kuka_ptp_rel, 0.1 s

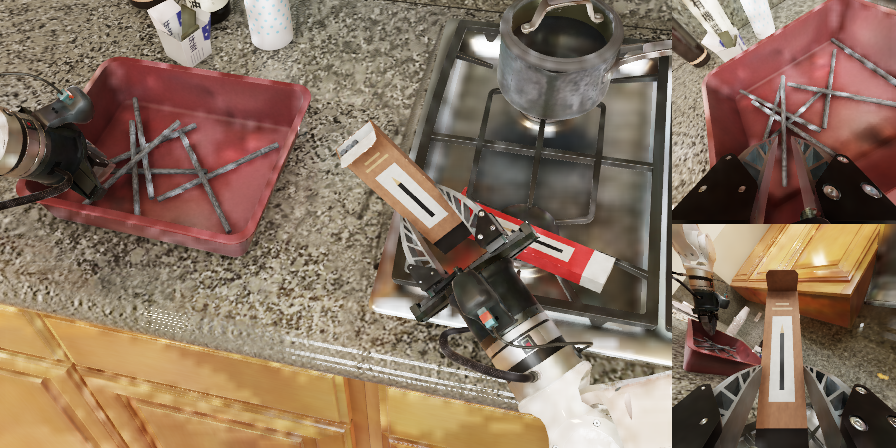R joints 9 -53 -58 -107 35 -33 -74, 533 -31 145, 78 56 26, 37 -76 53, 46. L joints -23 -50 62 -47 -88 13 -42, 665 372 64, 54 -24 -81, -65 -72 -22, 16. Camera -13 -19 839, 60 9 -79, 6 -100 -7

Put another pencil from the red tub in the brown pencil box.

R: GRIP(31.1)
L: PTP_REL {A1 1.23, A2 0.26, A3 -1.71, A4 0.81, A5 0.83, A6 0.29, A7 -0.17}
L: GRIP(17.2)
